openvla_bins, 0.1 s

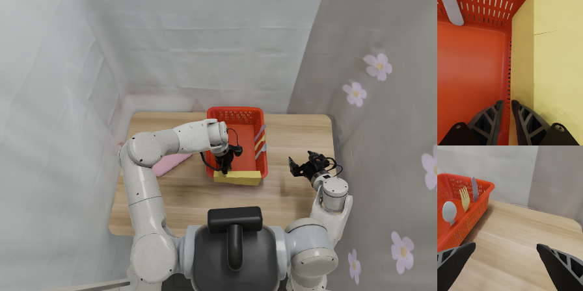R 330 47 1143, -24 -50 83, 95 -29 10, 82. L 46 104 1225, 27 61 75, 1 77 -63, 12. Camera 1228, -1 -39 -92

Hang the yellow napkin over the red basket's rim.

128 128 128 128 128 128 255 128 123 123 127 128 128 82
